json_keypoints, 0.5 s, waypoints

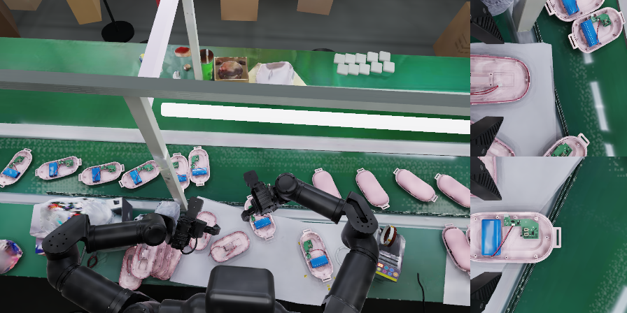R 402 -81 46, -1 0 -100, 44 -90 0, 108. L 356 151 51, 38 -12 -92, -30 -96 1, 108. Camera 42 6 1247, 47 3 -88, 7 -100 1
{"right": {"points": [402.8, -81.2, 165.8, 374.4, -23.5, 46.0, 430.0, -138.5, 45.6]}, "left": {"points": [309.6, 165.8, 160.7, 336.7, 89.8, 51.3, 374.4, 211.9, 50.5]}}

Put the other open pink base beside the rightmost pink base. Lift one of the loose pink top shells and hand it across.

{"right": {"points": [402.9, -82.3, 117.6, 374.9, -25.4, -2.7, 430.7, -140.3, -2.2]}, "left": {"points": [312.0, 164.7, 118.7, 338.4, 89.1, 8.8, 377.6, 210.7, 8.9]}}
